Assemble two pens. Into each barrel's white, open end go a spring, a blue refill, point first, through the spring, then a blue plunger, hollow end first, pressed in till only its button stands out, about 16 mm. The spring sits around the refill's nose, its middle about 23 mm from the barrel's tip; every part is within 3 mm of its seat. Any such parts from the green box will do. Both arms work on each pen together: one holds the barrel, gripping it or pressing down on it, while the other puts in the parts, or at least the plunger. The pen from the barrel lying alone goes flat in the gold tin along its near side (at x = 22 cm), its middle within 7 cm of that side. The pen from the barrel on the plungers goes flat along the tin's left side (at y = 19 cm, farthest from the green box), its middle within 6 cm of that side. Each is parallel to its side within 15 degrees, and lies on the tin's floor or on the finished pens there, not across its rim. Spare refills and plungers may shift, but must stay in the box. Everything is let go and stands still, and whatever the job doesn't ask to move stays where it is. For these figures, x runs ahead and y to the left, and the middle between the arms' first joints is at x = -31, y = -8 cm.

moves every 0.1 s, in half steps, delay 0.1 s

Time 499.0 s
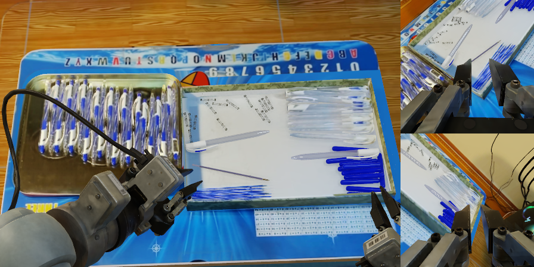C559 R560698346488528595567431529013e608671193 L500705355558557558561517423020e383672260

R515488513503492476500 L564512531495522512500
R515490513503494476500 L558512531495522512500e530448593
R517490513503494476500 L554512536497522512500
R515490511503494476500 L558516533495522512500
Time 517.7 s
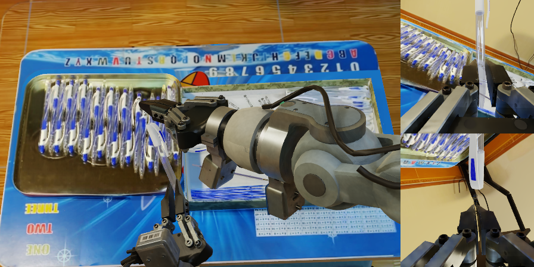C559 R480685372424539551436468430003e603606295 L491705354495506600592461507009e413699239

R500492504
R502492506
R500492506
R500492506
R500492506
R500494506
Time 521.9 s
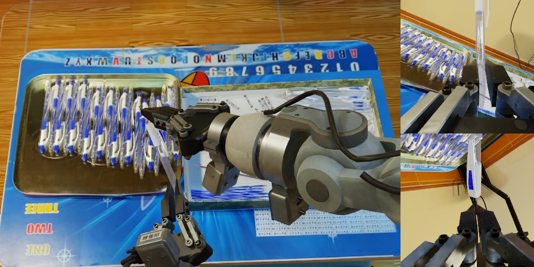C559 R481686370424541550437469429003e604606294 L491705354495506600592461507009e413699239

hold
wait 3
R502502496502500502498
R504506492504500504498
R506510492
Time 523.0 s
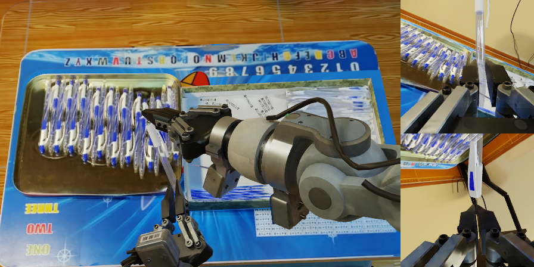C559 R481687370423538551437470429003e604607294 L491705354495506600592461507009e413699239

R504508494
R506508492
R507510488
R506508492
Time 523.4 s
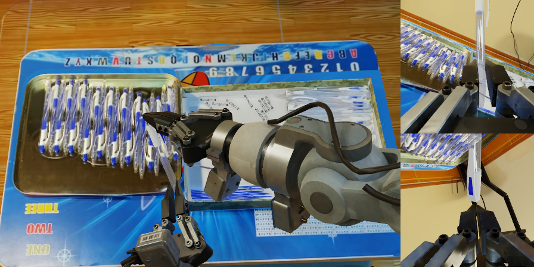C559 R481688369423538551437470428003e605607294 L491706354495506600592461507009e413699239

R504506496
hold
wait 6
R500500500500500500514
R500500500500500500509
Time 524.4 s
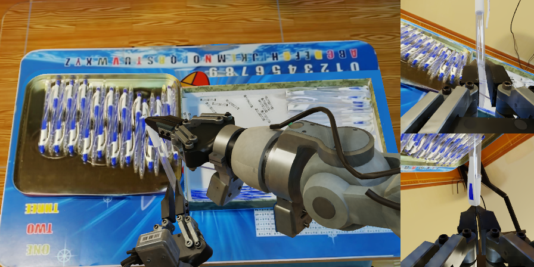C559 R482688368423539551437470429004e605607293 L491706354495506600592461507009e413699239

R500500500500500500507
hold
hold
hold
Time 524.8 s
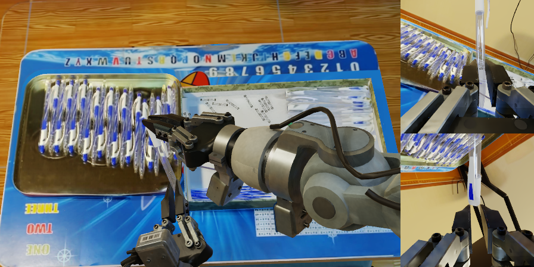C559 R482688368423539551437470429012e605607293 L491706354495506600592461507009e413699239

R506490500500498498500
R512480501500498496500
R513488515497492486500
R511504526495486478500
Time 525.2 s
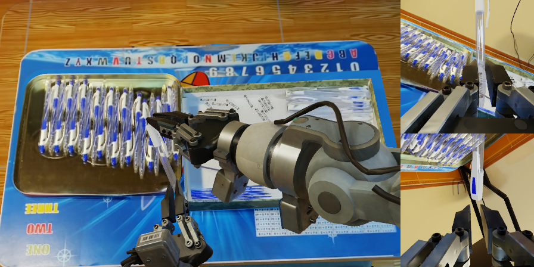C559 R484688368424543548438471427012e605604293 L491706354495506600592461507009e413699239

R516512537495484470500
R518516539495482468500
R517520531497482468500
R521528523496482466500
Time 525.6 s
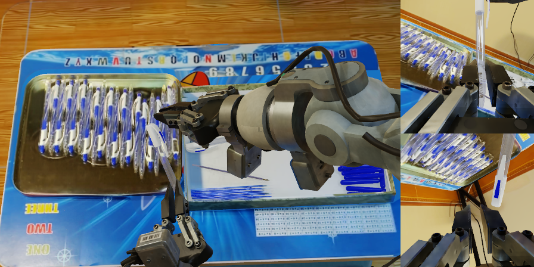C559 R487692373430561536443481420012e599597296 L491706354495506600592461507009e413699239

R520532509494482466500
R520532507494482466500e455480522
R522534505494482466500e453484522
R518534503495482468500
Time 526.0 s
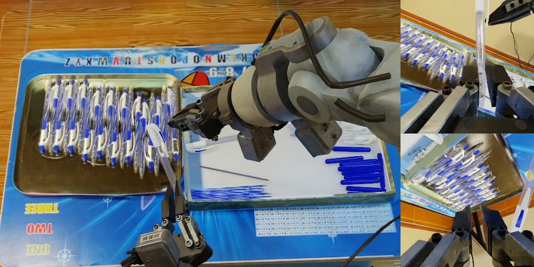C559 R491700373443579524451490414012e589592301 L491706354495506600592461507009e413699239

R518534503495482468500
R522534505492482466500
R522534505492482466500
R520534507495482468500
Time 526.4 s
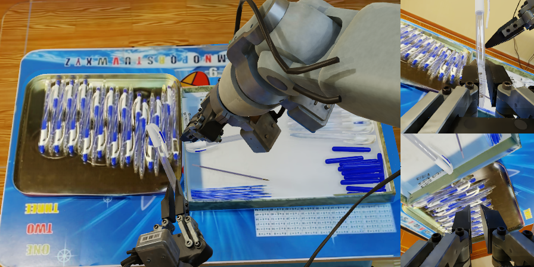C559 R495707372458590513460495408012e578590305 L491706354495506600592461507009e413699239

R522536505495482468500
R522536503494482466500
R516536503497488474500
R508530504497492486500
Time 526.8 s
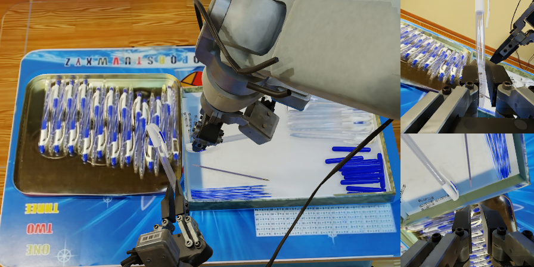C559 R499714372478597505472499404012e564589309 L491706354495506600592461507009e413699239

R508528502498496490500
R504520502500496492500
R502516500500496494500
R504514500498498496500
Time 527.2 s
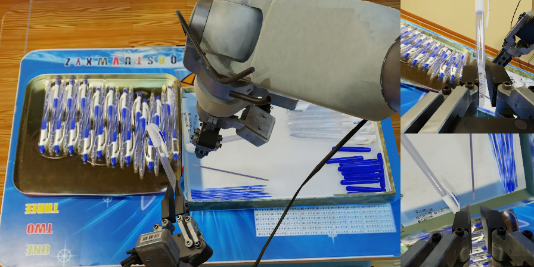C559 R501720372485599503475500403012e558592311 L491706354495506600592461507009e413699239

R502514500498498496500
R502514502500496494500
R500514502500496494500
R498508500
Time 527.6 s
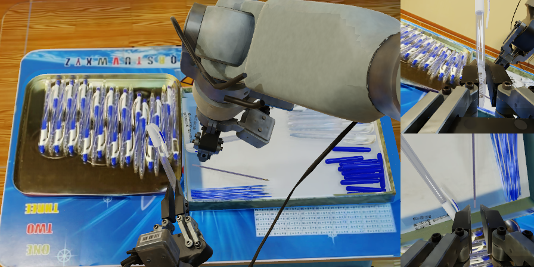C559 R502723372488599502477500403012e556593312 L491706354495506600592461507009e413699239

Re506510502
Re508508502
R496498500
hold
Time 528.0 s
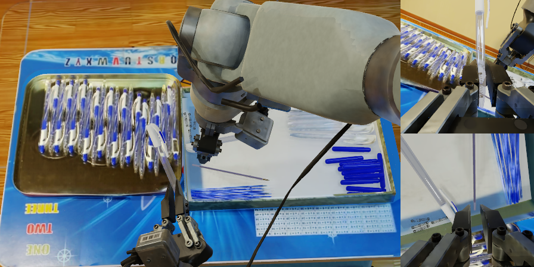C559 R502724372489599502478500402012e556595312 L491706354495506600592461507009e413699239

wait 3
R498510498
R498520498500502500500
R498524498
R496516498
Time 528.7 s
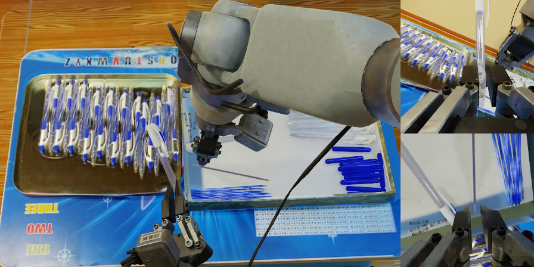C559 R502726371489599502477499403012e555597313 L491706354495506600592461507009e413699239

R496512500
R496514500
R498514500
R498512500
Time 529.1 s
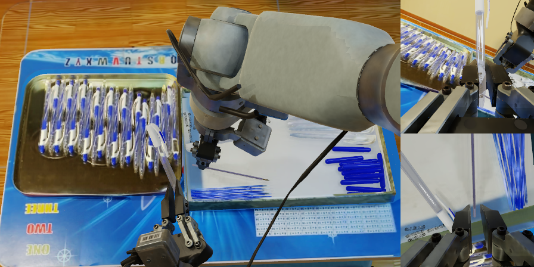C559 R501729371489599502477499403012e555599313 L491706354495506600592461507009e413699239

R498510502
R498510500e508514502
R500508500e510514502
R500506498
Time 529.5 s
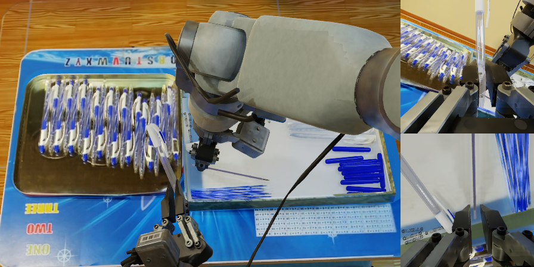C559 R501730372489599502477500403012e555600313 L491706354495506600592461507009e413699239

R500506498
R502506498500500500488
R502506498498500500488
R502504498498500500494
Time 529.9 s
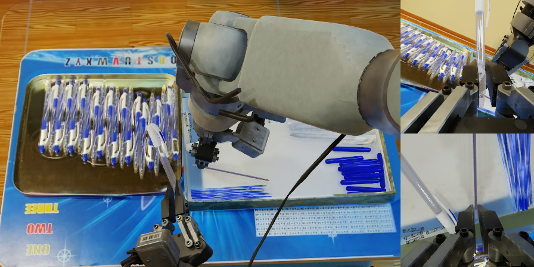C559 R501730372489599502477500403004e556601314 L491706354495506600592461507009e413699239

R502504498
R502504498
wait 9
R502488500
R504474500
R500442506500504506499
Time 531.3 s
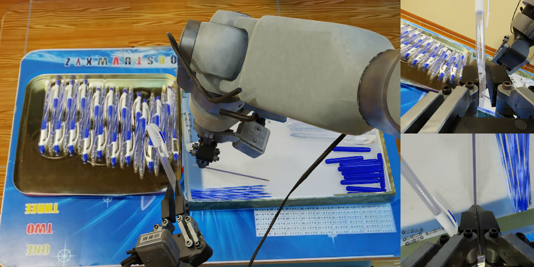C559 R501729371489599502477499403002e557600313 L491706354495506600592461507009e413699239

R495416514502508510499
R477412521505514520499
R459420524505518530499
R459428524503520532499
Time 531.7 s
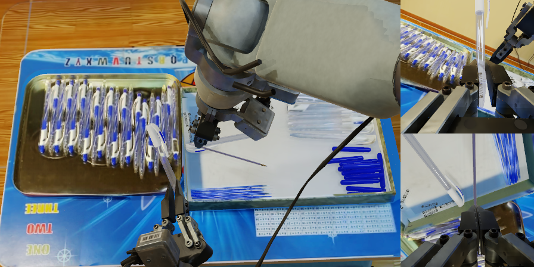C559 R498714375477597505468498405002e564594310 L491706354495506600592461507009e413699239

R457428524503520532499
R455426526505520532499
R457428526505520532499e535482484
R457428530506520534499e527482485
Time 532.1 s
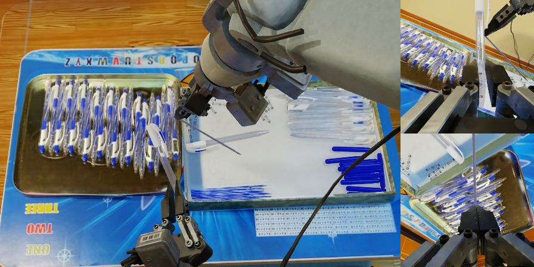C559 R489701380457589513455491411002e574592308 L491706354495506600592461507009e413699239

R462430534505520532499
R466434538505522530499
R460434538505520532499
R460434536503520532499
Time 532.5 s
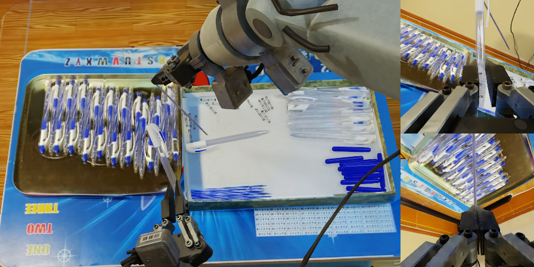C559 R482688387441577524445483418002e580592306 L491706354495506600592461507009e413699239

R462434538503520532499
R459430522505520532499
R460430504505520532499
R471452481503510520499
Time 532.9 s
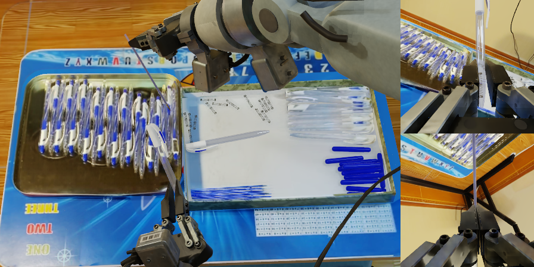C559 R475677393432564535438474426002e584595304 L491706354495506600592461507009e413699239

R485474473500502508499
R493482478500502504499
R493480484
R493482484500500504499
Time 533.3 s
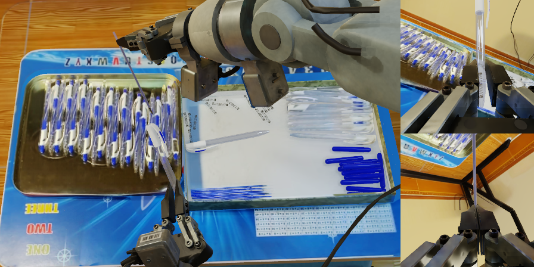C559 R473672388429559538437471428002e589595302 L491706354495506600592461507009e413699239

R493482488
R496484490502502504499
R495484488
R498488490
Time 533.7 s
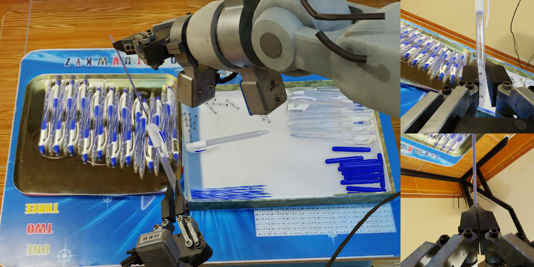C559 R472671386429558539437470429002e590594301 L491706354495506600592461507009e413699239

R496488498
R498488504
R498490504
R498490502
R498490502
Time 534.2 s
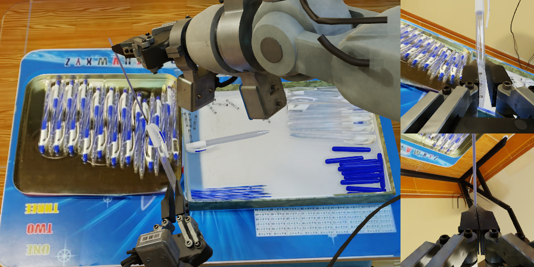C559 R472671385428558539437470429002e591594301 L491706354495506600592461507009e413699239

R500492502
R500496502
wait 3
R504504496502500502499
R508508494
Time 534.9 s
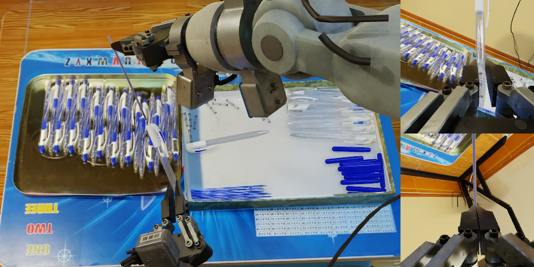C559 R472669385428556540437470428002e591594300 L491706354495506600592461507009e413699239

R508514490
R504514492
R504512492
R506512492
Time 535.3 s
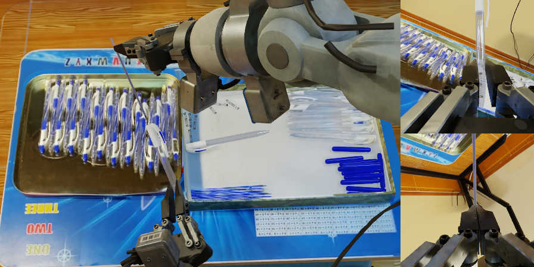C559 R473670384427556540437470428002e593595300 L491706354495506600592461507009e413699239

R509520484
R513528477
R520546463
R524552457
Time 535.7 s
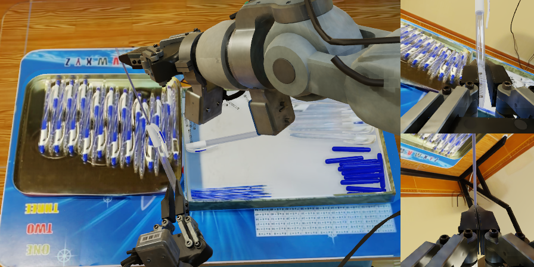C559 R475674380427556540437470428002e595596298 L491706354495506600592461507009e413699239

R518540465
R515532469e522520491
R513530473e522520489
R515534471
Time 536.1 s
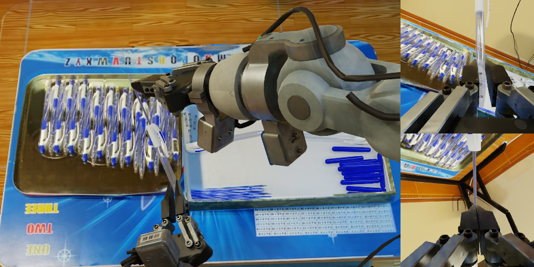C559 R479681375428556540437470428002e599599296 L491706354495506600592461507009e413699239

R511526475
R507518484
R505516488
R507516488
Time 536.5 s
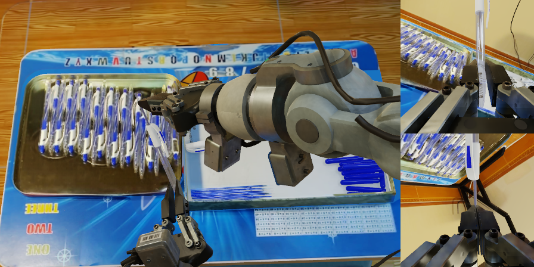C559 R480684371427556540437470428002e602601295 L491706354495506600592461507009e413699239

R509518488
R507518488
R507516488
R507516488
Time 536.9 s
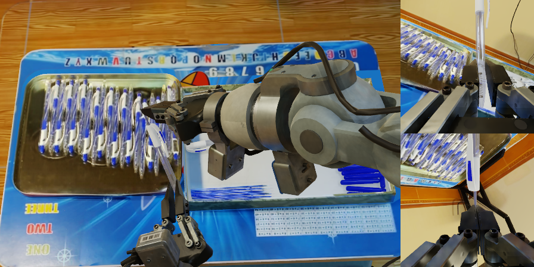C559 R481686369427556540437470428002e603602295 L491706354495506600592461507009e413699239

R506512492
R502508496
R502504498
R502504498
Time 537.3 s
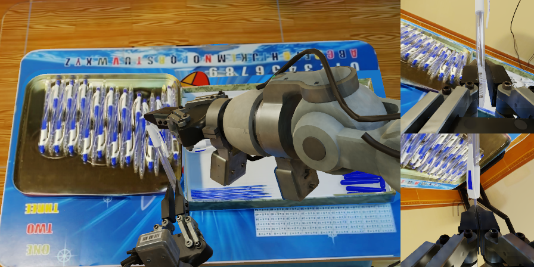C559 R482687369427556540437470428002e603602294 L491706354495506600592461507009e413699239

R502504498
R502504498
R500504498
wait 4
R500500500500500502514
R500500500500500502511
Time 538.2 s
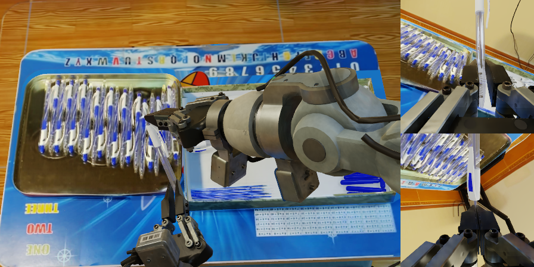C559 R482688368427556540437470428004e603602294 L491706354495506600592461507009e413699239

R500500500500500500508
hold
hold
hold
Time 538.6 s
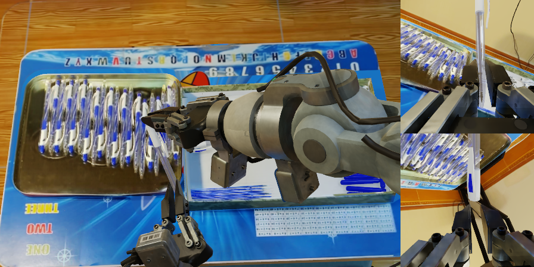C559 R482688368427556540437470428012e604602294 L491706354495506600592461507009e413699239

hold
R508486502
R516474503
R535476518499492488506
R549486528497484478506
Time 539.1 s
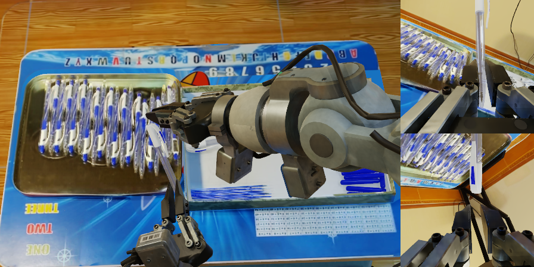C559 R485685368428559537439471427013e604599293 L491706354495506600592461507009e413699239

R566500537499482472505
R571516531499480470500
R545516520499488480500
R545518518499490482500e490494506
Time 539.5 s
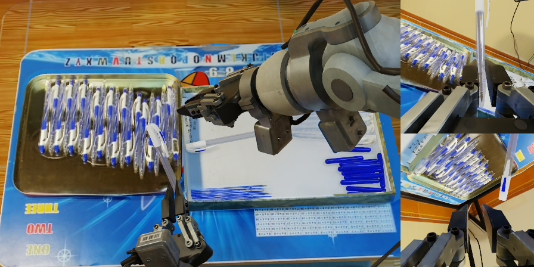C559 R497687373436572528444481420018e601594293 L491706354495506600592461507009e413699239

R554530507497484476500e484490509
R545522512497490482500
R545520512499488480500
R556530509499482474500
